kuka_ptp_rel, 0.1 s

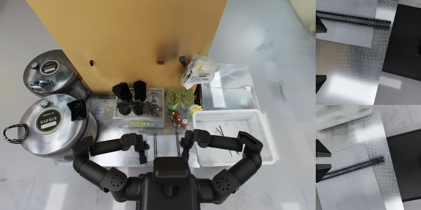R joints -74 -56 99 -131 25 2 78, 278 -134 162, -1 -1 -100, 22 98 -1, 12. L joints -71 64 -104 -130 -33 -3 -72, 260 177 115, 0 -1 -100, -24 97 0, 66. Camera 13 38 1380, 44 2 -90, 2 -100 -2

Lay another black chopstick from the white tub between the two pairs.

R: PTP_REL {A1 0.10, A2 -3.82, A3 -1.26, A4 -2.33, A5 -1.93, A6 5.12, A7 0.21}
R: GRIP(17.5)
L: PTP_REL {A1 -0.44, A2 3.59, A3 0.16, A4 0.09, A5 0.50, A6 -1.80, A7 1.34}
L: GRIP(106.6)
